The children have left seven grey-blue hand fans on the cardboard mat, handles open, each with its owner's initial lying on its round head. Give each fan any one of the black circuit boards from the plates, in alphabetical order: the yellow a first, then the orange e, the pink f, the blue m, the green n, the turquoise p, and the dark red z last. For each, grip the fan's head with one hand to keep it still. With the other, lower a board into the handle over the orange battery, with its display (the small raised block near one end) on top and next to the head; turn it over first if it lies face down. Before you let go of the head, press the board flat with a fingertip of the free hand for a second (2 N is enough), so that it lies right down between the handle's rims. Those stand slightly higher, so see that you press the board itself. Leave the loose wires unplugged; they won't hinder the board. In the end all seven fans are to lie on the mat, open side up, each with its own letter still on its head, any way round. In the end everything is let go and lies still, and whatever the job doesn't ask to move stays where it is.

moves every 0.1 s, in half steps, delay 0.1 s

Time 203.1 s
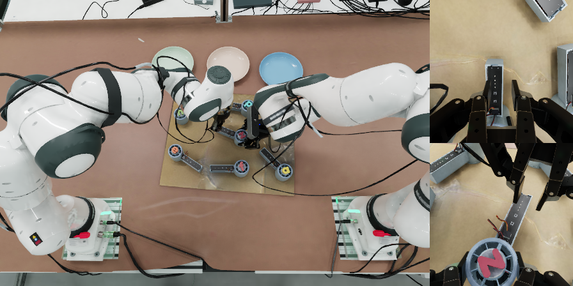C570 R521749350438578501501499600060e606604308 L502743362500600501540499592031e422609304

R502512498 L512532518
R502512498 L513530520
R502512498 L513528520
R502512498 L513524520
R502512498 L515522520
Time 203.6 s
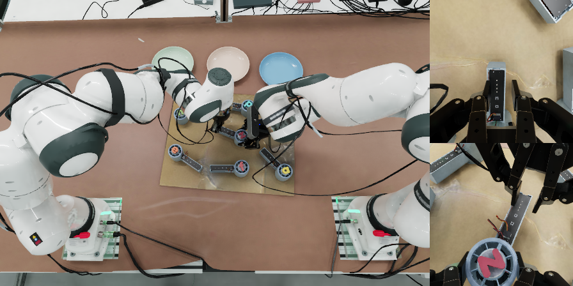C570 R521749350438578501501499600060e606604308 L502745361499600500540500592031e423610305

R502512498 L515518522
R502512498 L515518522
R502512498 L515518522
R502512498 L515518520
R502512498 L514518518
R502512498 L508516514
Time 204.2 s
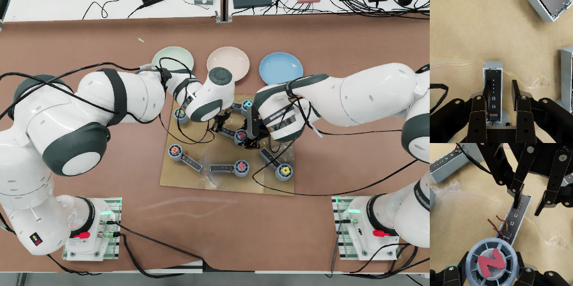C570 R521749350438578501501499600060e606604308 L504746363500600500539500592031e424611306

R502512498 L502514508
R502512498 L498514502
R502512498 L496514500
R502512498 L496512500
R502512498 L496512500
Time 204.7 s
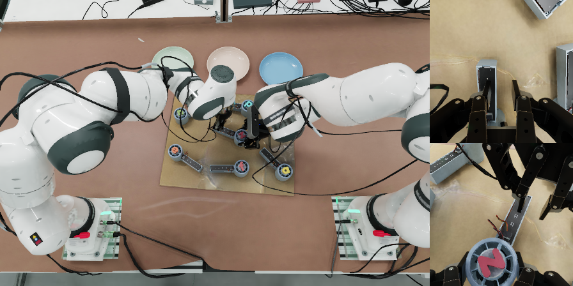C570 R521749350438578501502500600060e606604308 L504746364500600500540500592031e424612307

R502512498 L496512500
R502512498 L496512500
R502512498 L496512500
R502512498 L496512500
R502512498 L496512500
R502512498 L496512500
R502512498 L496512500
R502512498 L496512500
R502512498 L496512500
R502512498 L496512500
R502512498 L496504500
R502512498 L496494500
R502510498 L496480500
R502508498 L494466500
R502502498 L474452499
R502498498 L454440497
R502498498500500496529 L408420494500502500540
R502498498500500496529 L366404486500502500540
R504494498500500496529 L327390477500500500540
